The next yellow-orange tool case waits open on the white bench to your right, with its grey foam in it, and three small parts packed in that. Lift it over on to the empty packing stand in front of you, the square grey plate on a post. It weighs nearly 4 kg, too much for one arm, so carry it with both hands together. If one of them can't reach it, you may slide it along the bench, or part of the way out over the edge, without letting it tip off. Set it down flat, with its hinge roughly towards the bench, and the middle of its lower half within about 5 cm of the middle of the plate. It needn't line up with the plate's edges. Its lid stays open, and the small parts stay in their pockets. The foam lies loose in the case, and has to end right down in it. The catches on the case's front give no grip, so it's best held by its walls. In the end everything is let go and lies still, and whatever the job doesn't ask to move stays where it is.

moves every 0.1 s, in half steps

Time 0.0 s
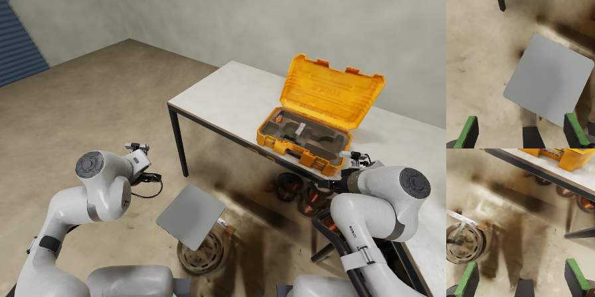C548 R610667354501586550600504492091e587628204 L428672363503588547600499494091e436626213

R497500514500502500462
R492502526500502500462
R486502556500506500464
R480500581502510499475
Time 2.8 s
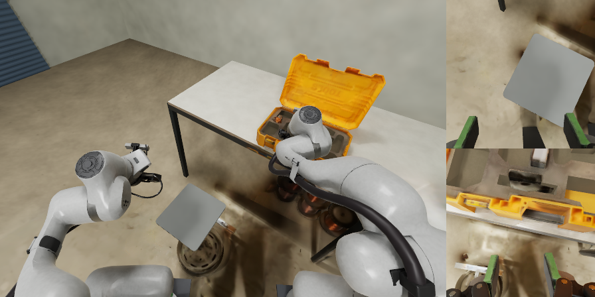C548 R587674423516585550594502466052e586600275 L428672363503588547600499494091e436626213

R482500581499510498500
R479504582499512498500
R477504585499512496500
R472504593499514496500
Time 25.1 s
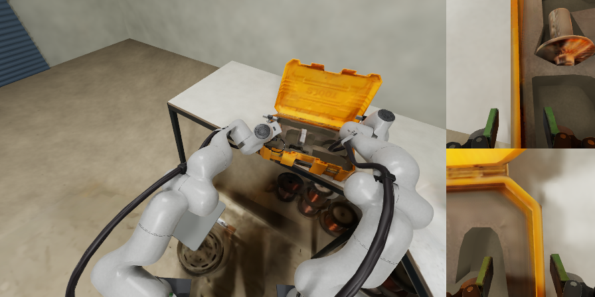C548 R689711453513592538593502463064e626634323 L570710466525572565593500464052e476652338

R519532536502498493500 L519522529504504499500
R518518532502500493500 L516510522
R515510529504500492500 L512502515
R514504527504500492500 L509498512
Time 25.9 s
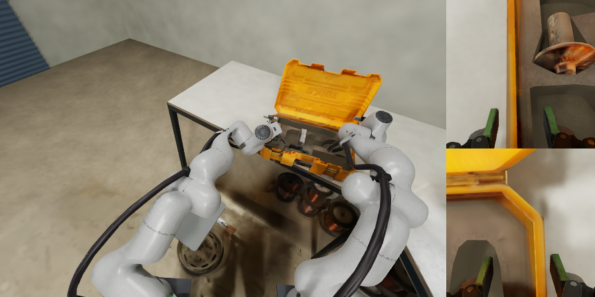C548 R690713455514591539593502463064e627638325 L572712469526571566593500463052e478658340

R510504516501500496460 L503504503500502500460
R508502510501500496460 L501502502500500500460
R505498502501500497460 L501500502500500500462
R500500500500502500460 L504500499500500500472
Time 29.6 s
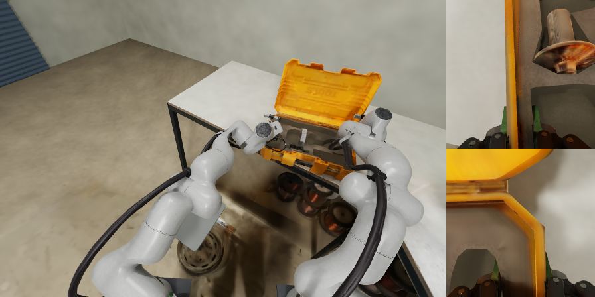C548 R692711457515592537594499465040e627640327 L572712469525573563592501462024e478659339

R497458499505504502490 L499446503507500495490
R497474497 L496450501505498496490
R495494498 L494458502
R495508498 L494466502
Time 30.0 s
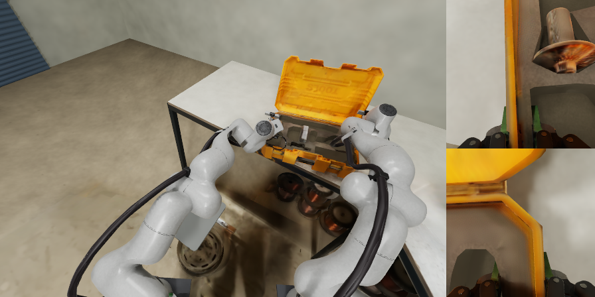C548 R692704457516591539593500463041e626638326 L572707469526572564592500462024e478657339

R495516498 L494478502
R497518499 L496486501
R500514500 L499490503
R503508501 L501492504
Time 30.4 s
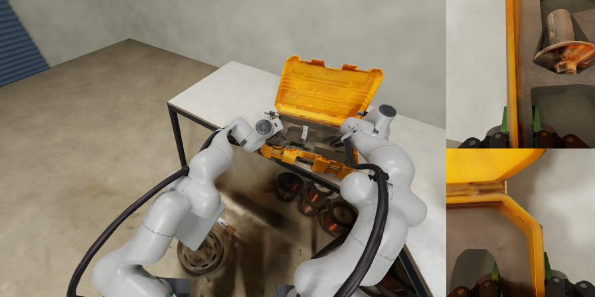C548 R691706456514591538593501463041e626637325 L571706468526572564593501462024e478655339

R503504503 L503492503
R506500504 L504492505
R506500504 L503496503
R506500504 L503496503
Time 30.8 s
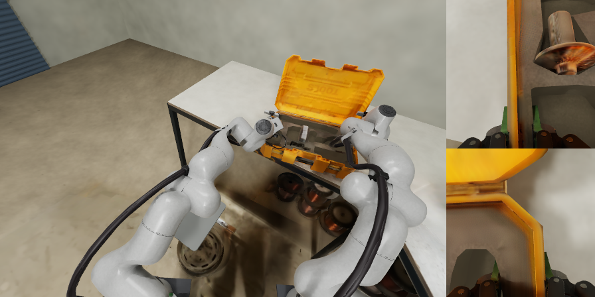C548 R691706456514591538593501463041e626637325 L571705468526572565593500463024e477655339

R506500504 L503498503
R504500505 L503498503
R503500503
R503500503
R503502503
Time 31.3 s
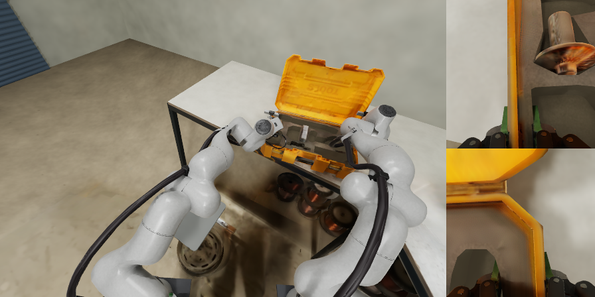C548 R691706456515591539593501463041e626638325 L571705469526571565593499463024e477655339

R503502503
R503502503
hold
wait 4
R491498499 L491500505
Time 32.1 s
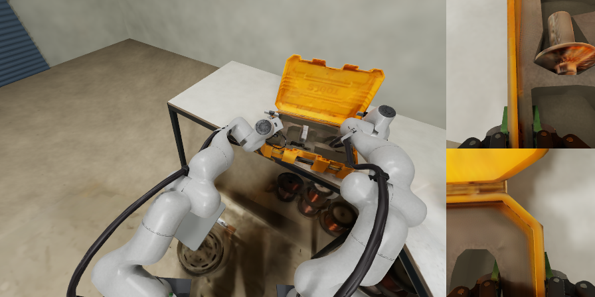C548 R691706456515591539593501463041e626638325 L571705469526571565593499463024e477655339

R480496499499502498490 L481498507501504502490
R456492495499506498490 L459494517500506500490
R435490490500508500490 L438490522500510500490
R410484479498512501490 L416488526500512500490
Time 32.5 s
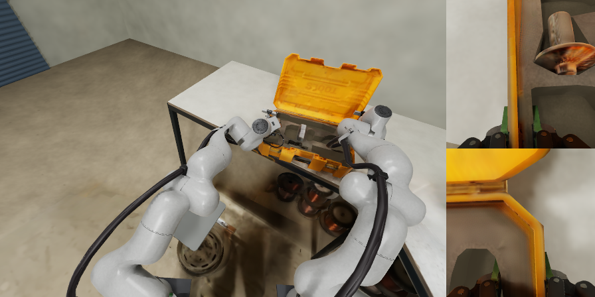C548 R688706458515590540593501463041e625637326 L569704471527570566593500463024e476655339

R397480467496514501490 L404484522498514501490
R400478458496514499490 L407484512496514501490
R399480445494514500490 L409486501494516502490
R402482435493516498490 L413490493494516500490
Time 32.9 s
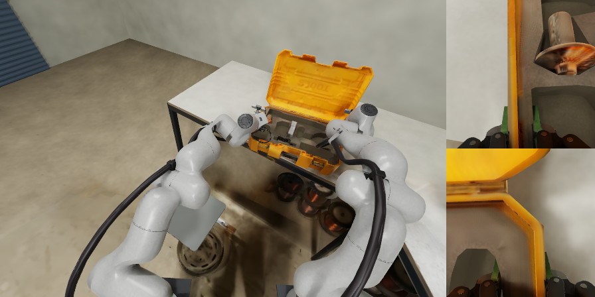C548 R674705460517590541591502459041e619631324 L555702478529569566591501459024e468651342

R404484428493516498490 L415496488494516500490
R429486432493512498490 L438498482494514500490
R428488430494512500490 L439500477494514500490
R427490428494512500490 L437500474493514498490
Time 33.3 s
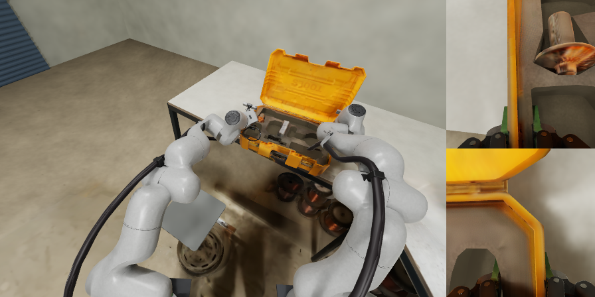C548 R661704457518590540589502455041e612624320 L543701481532569565589502454024e460646343

R418488425493514498490 L427502475493514498490
R432488435493512498490 L442500476495512498490
R427486433496512499490 L437498474495512498490
R426486431496512499490 L437496472495512498490
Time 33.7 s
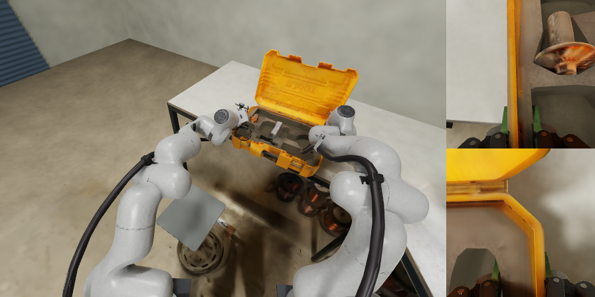C548 R650704453520590539588501452041e607619317 L533702481534570563587502451024e452642343

R422486424496514499490 L433496469495512498490
R439484431496512499490 L449494470495510498490
R436482428496512499490 L447494466497510497490
R434482424497512499490 L446492462497510497490
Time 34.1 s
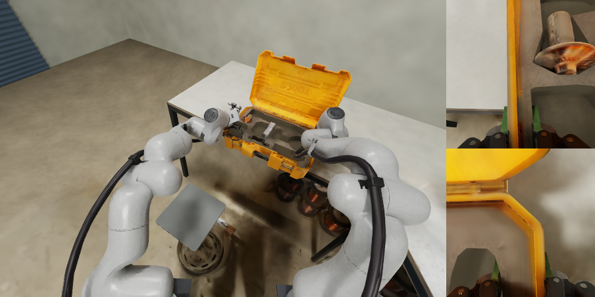C548 R637705448521590537586501449041e602615313 L521702481536570561585502447024e444639343

R426482418497512497490 L439492460496512495490
R441482426497512499490 L453492464496510495490
R439482424496512499490 L450490461496510495490
R438482422496512499490 L449488459496510495490
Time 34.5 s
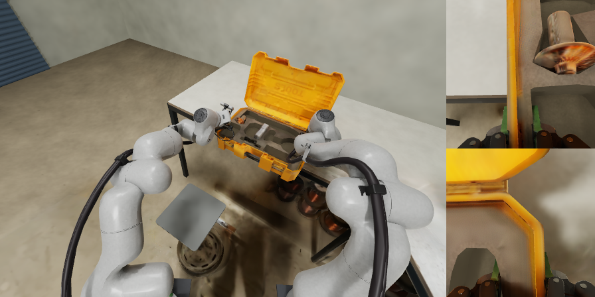C548 R626705443522590537584501446041e598611308 L511703480538571559583502444024e436637342

R432482418497512497490 L446486456496510495490
R449482425497512497490 L460486459499508496490
R446482422497512499490 L458484455499508496490
R445480418496512499490 L457482452498510494490
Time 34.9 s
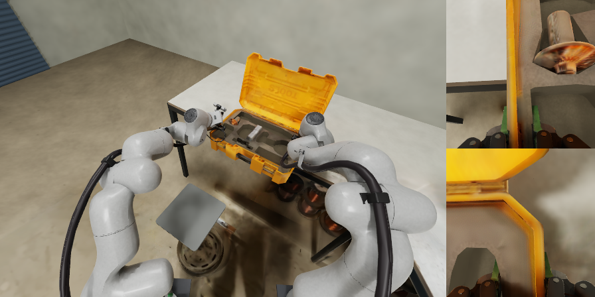C548 R615705438523590536583501444040e595608304 L502703478540571558581502442024e429634340

R438480412496512499490 L452482449498510494490
R453478421496512499490 L464480453498508494490
R451478418495512498490 L462480452499508496490
R451480416495512498490 L463480450501508496490
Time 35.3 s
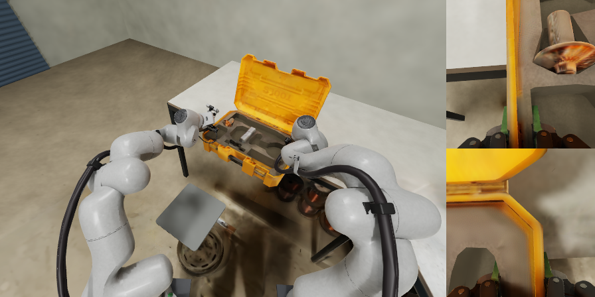C548 R605705433523590536581503442040e592606299 L492704475541572556580502440024e421633337

R444480410494512496490 L457478445500510494490
R459478417494512496490 L472478451500508494490
R454478414494512496490 L466478448500508494490
R453476411494512496490 L468476446501508496490
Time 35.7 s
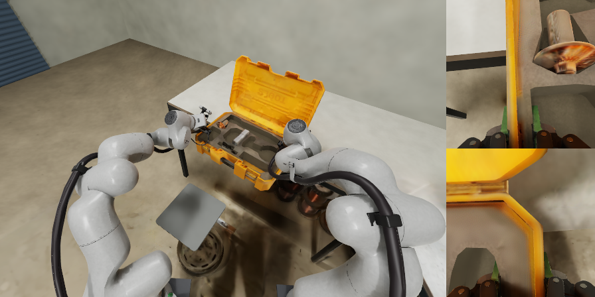C548 R594705426524590536580503440040e590604294 L483704472543572555578501437024e414631334

R449476406494514496490 L462474441501508496490
R464474417494512496490 L475474449501506496490
R462474414494512496490 L474472446501506496490
R460474412496512495490 L473472444498506494490
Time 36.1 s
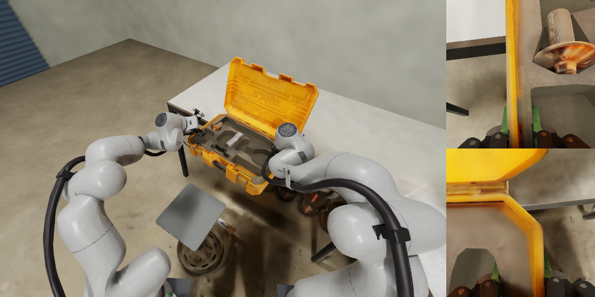C548 R585705420524591535579503438040e588603290 L475705468544572554577502436024e407630330

R454474408495512493490 L468470439500508494490
R468474418495512493490 L481470447498506494490
R465474415495512493490 L478472444498506494490
R466474412495512493490 L479472442498506494490
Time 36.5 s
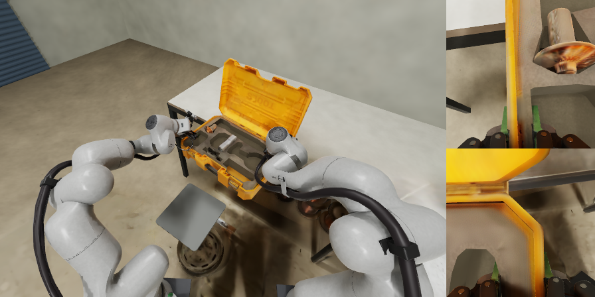C548 R575705412524591534577503437040e587601284 L465705463545571554575502434024e400628325

R460474406495514493490 L474468439498508494490
R475474418495512493490 L487468447498506494490
R471474415497512492490 L484468444498506494490
R473476412497512492490 L485468442500506494490
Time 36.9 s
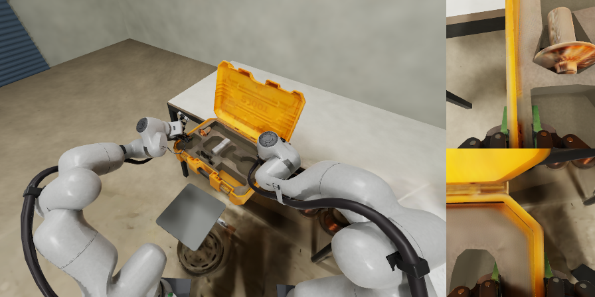C548 R566705405525591533576503435040e585601280 L458705458545572553574502433024e395628320

R465476404497514492490 L481466435500508494490
R480474416497512492490 L493466445499506492490
R477476413497512492490 L492468441499508492490
R479480412497512492490 L492470441499508492490
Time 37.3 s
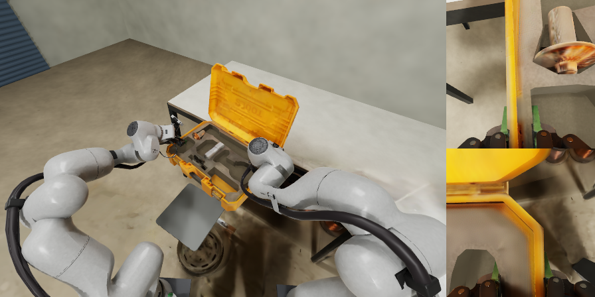C548 R557706397525591533575503434040e584600276 L449706451546572552573503432024e389626313

R472482406496514495490 L488472436499508492490
R485480418496514495490 L499470449501508491490
R482486415496514495490 L498474448500508489490
R480490414496514495490 L496476448502508489490
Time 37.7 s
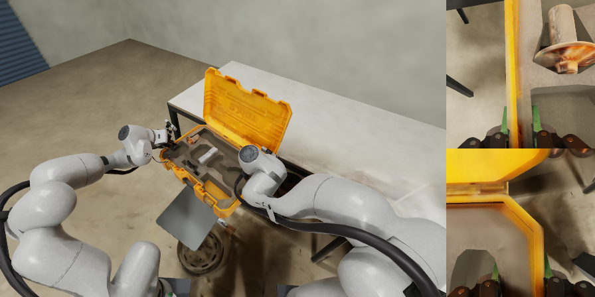C548 R548707388526591533575503434040e583600272 L441708443545574550572503431024e385626305

R473494408496514495490 L492478443502510489490
R486490420496514495490 L503474454502508489490
R483494419496514495490 L503478454504508488490
R484500421498514494490 L503484456503508486490
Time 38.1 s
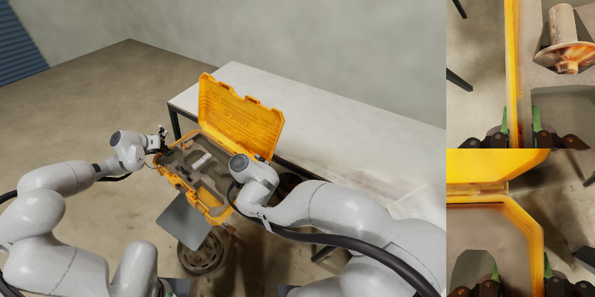C548 R540711380526591532574503433040e582600270 L433712437545574549571503430024e381626299

R478506416498516494490 L498488454503510486490
R491500427498514494490 L510482462503508486490
R489510429497514492490 L508488463505508485490
R491518433497514492490 L509494465506508487490
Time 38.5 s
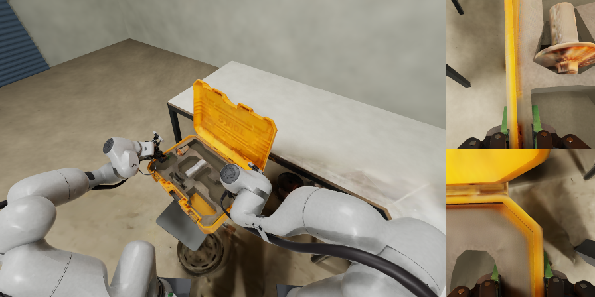C548 R532715372526591532573503431040e581600270 L427717430547575548570502429024e377628294

R488530432495514493490 L506504464506508487490
R497524446497514492490 L514496474506508487490
R499534451497512492490 L515506476506508487490
R501544457499512492490 L514514480508506487490
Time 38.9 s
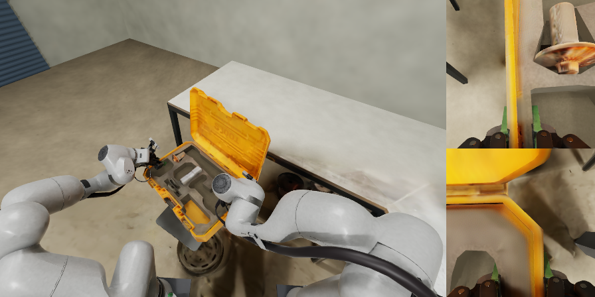C548 R526722364526592530571503430040e579600272 L421725425548575546569501428024e373631291

R500556458499512492490 L514524480509506488490
R509544467499512492490 L521510486509506488490
R513552470499510492490 L524518489509504488490
R517556477501510491490 L528524494509504488490
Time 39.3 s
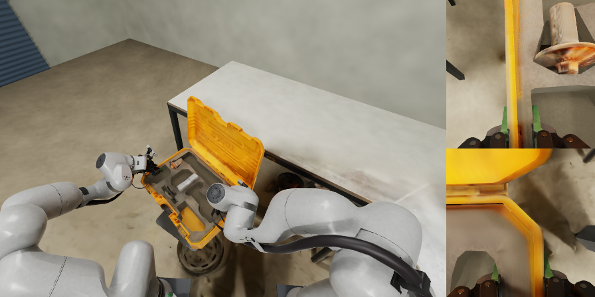C548 R521731360526592529571502429040e576602278 L417734421548575545568500427024e370636291

R519566476503510490490 L528534496510504488490
R525552480502510489490 L536520500509504488490
R528558484502512489490 L539528503509506488490
R531562487502512489490 L543532508509504490490
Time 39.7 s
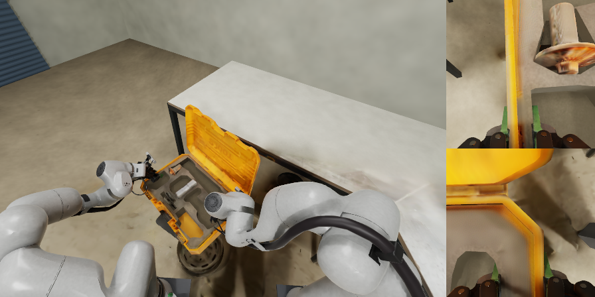C548 R518743357525592529571503429040e574604287 L415745418549575545568500427024e367641292

R531572491502510489490 L542542510509504490490
R532554495502510489490 L543526514509504490490
R534560500502510489490 L545530518509504490490
R536564504504510488490 L546534522509504490490
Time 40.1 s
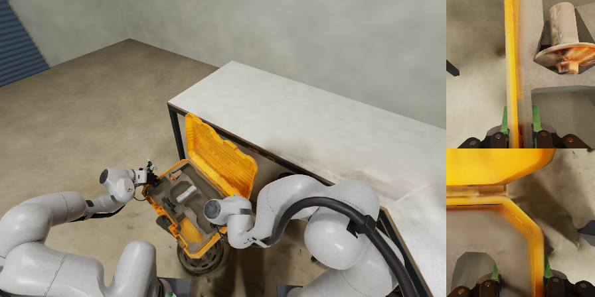C548 R517754355525593528570502429040e571608297 L414756417549574545568500426024e365647295

R537570508504510488490 L546542522509504490490
R538576505504510488490 L548546521507504491490
R540570505504510488490 L550542520507504491490
R542556504504510488490 L552526520507504491490
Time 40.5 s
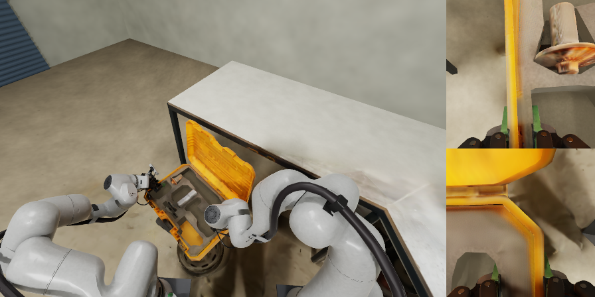C548 R517766355525593527570502429040e567614307 L414769417550574545568500426024e363654300

R542540504504510488490 L552512520507504491490
R544530503506508487490 L551500518507504491490
R541512502506508487490 L549490512505504492490
R540506500505506485490 L548490508506504494490
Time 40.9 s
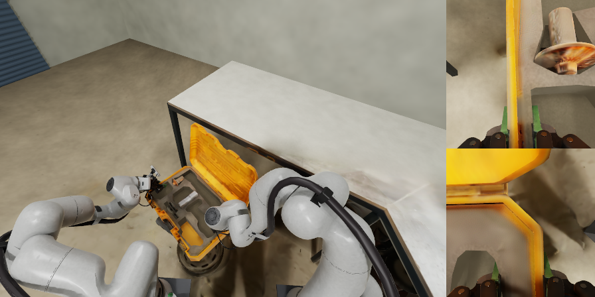C548 R517772356525593527569502428040e565618312 L414772419550573546567501426024e362658302

R542506500505506485490 L547498506504504492490
R542510500505506485490 L547504506504502492490
R543512501505506485490 L547510506504502492490
R543514501503506486490e478504491 L547516506503502490490
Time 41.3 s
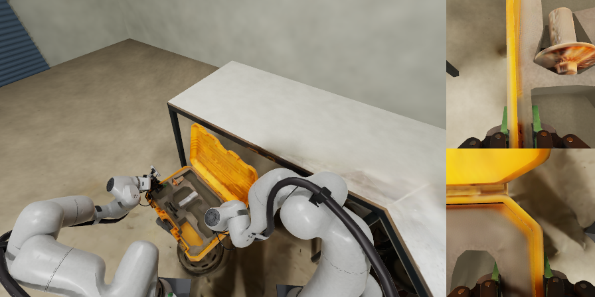C548 R517773355525593528569503428040e564618312 L414772419550573547567502426024e362659302

R543518501503506486490e476506494 L546520505503502490490
R543522501503506486490 L546524505501502491490
R542524500502506489490 L546528505501502491490
R542524500500506489490 L546528505501502491490
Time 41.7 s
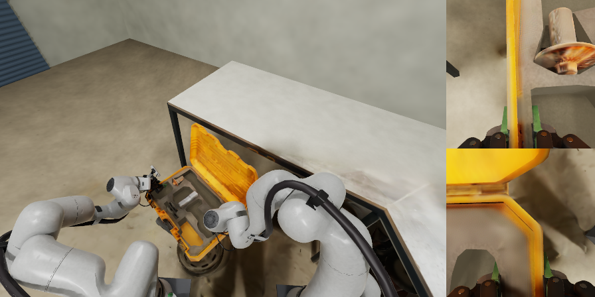C548 R517773356526592529569503428040e563618311 L414772419550573547567502426024e362659302

R542524500500506489490 L546528505501502491490
R542524500498506490490 L546528505501502491490
R542524500498506490490 L546528505501502491490
R542524500498506490490 L546528505501502491490
R542524500498506490490 L546528505501504491490
R542524500498506490490 L546528505501504491490
R542524500498506490490 L546528505501504491490
R522510501501502496490 L524508502501502496490
R500496500500500500490 L500490500500500500490
R500496500500500500524 L500490500500500500528
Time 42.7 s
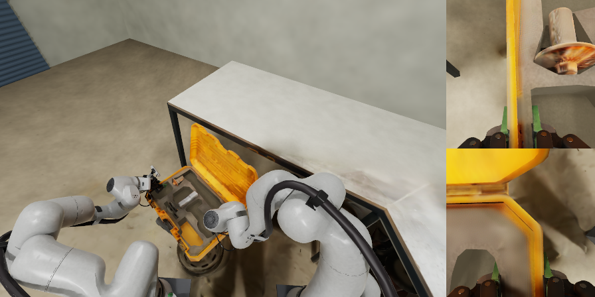C548 R516773356526592530569504428040e562618310 L414772419549573547568502426024e362659302

R500496500500500500524 L502490499500500500528
R508498497501500497524 L508490497499502498528
R518502491500500494516 L520492491497504497519
R527506486499500492506 L529498485496504495509
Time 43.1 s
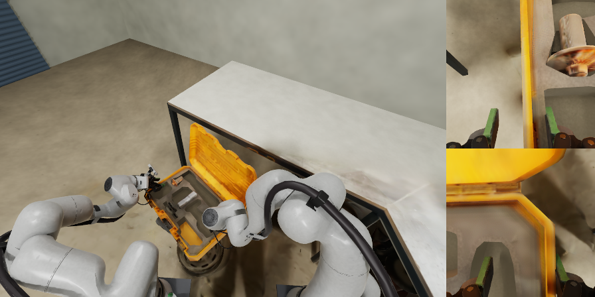C548 R513771358523592531569507428064e562618310 L410771421547573550569505428052e362658301

R532512482497502492500 L537502478496506495500
R532512482497502492500 L537502478496506495500
R532512482497502492500 L535504479494506496500
R526510484497502492500 L530506478494504496500
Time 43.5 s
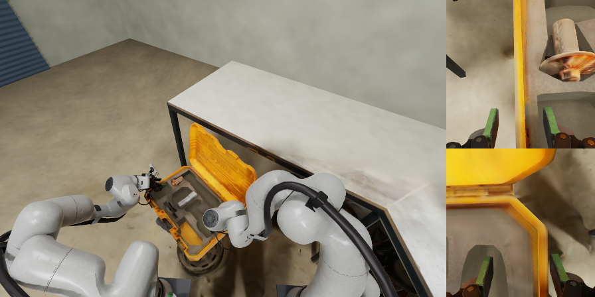C548 R515772357524592531570506428064e562618310 L412770421548573549568505427052e362658302

R517506489 L519506482495502498500
R509502495 L509504488
L500502494
R499482498 L495486498
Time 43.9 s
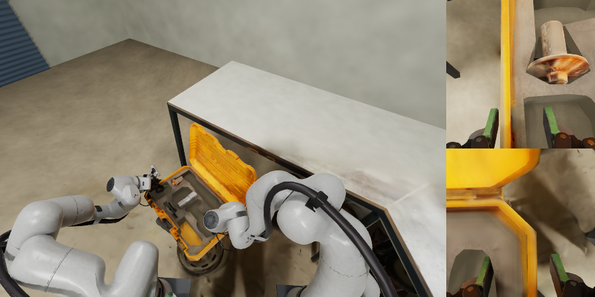C548 R517772356527591530569503428064e562618310 L415771419550573548567502426052e363658302

R497466497 L494468500
R494434494 L494436502
R490408489 L495408504
R482384479498498501527 L491388505500500500539
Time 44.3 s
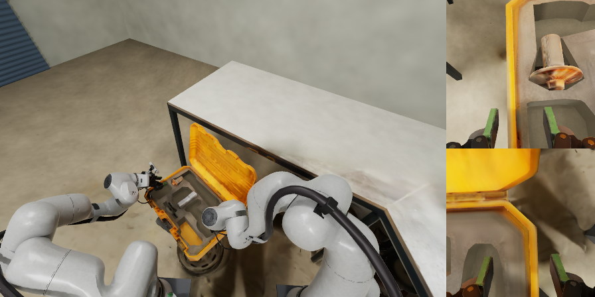C548 R515765355527592530568504427065e564614304 L414762420550572548567503426054e363653298

R478370474500496500527 L489376506498498501539
R479380471500496500524 L486390507496498499536
R484394472500496500514 L486404507496496501526
R493432481 L488440507496496501516
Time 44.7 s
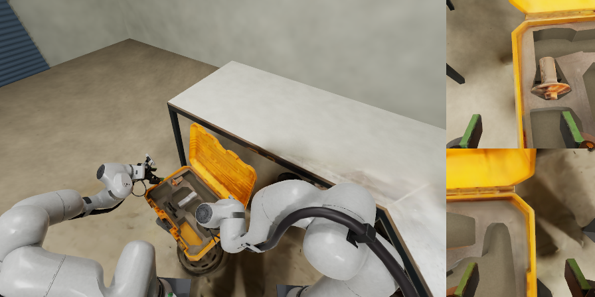C548 R511748351526592531569505427091e569607292 L413746420551573546565503424088e365644293

R500466489 L489466506498494501506
R505490496 L491486505499494498500
R504502501 L492492507499494498500
R501504502 L491492510501494497500
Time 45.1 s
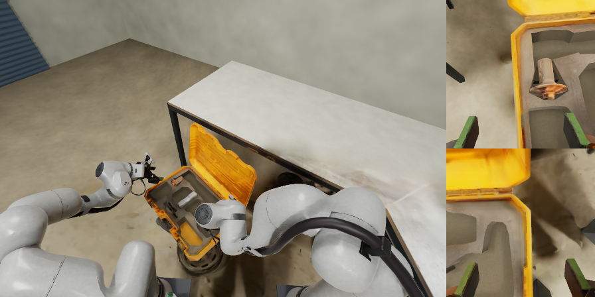C548 R512745350527591531569505428091e570605288 L413744420550573546565502424091e366642292

R499502503 L490490512501494497500
R497502503 L490490512
R494502502 L491492512
R494502500 L495494510
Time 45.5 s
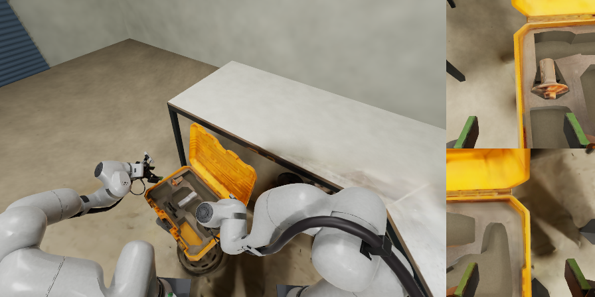C548 R512745350527592530569504428091e571605288 L412744420550573547567501426091e366642291

R492502501 L497496510
R494502502 L499498509
R494502502 L500500506
R495502504 L502500506
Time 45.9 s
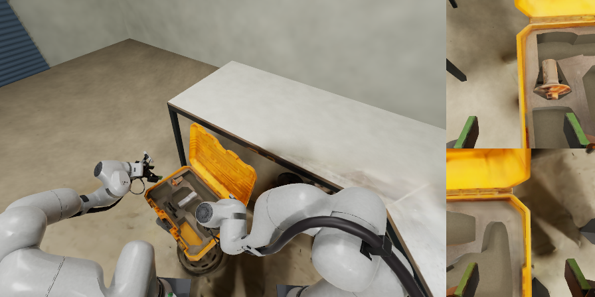C548 R512744350526592530569504428091e570605288 L412743421550573547567502426091e366642291

R496502501 L503502503
R496504501 L503502503
L503502503
L503502503
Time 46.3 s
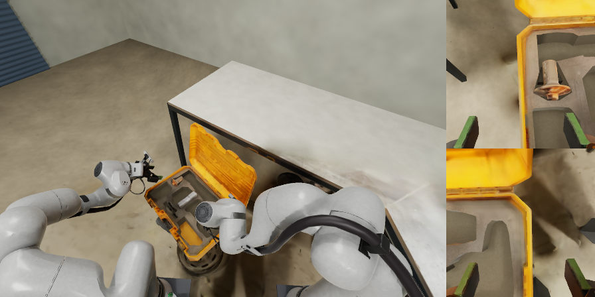C548 R511745350526592530569504428091e570605288 L412743421550573547568502426091e366642291

hold
hold
hold
hold
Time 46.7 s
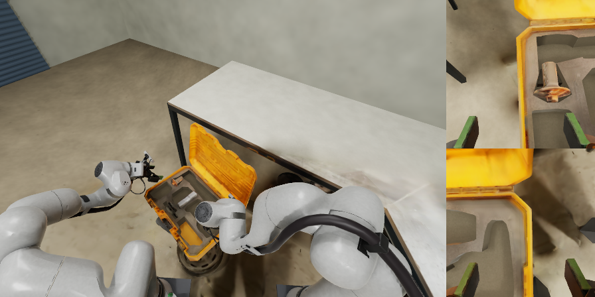C548 R511745350526592530569503428091e570605289 L413743421550572548568502426091e366643291

hold
hold
hold
hold
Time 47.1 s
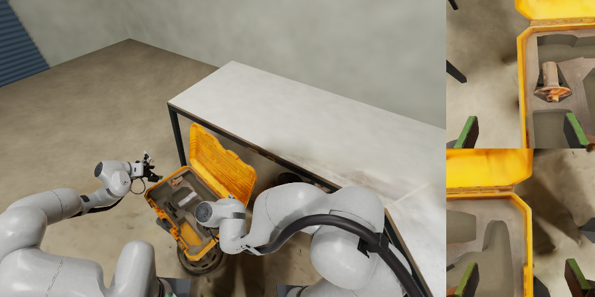C548 R511745350526592530569503428091e570605289 L412743421550572548568502426091e366643291

hold
hold
hold
hold
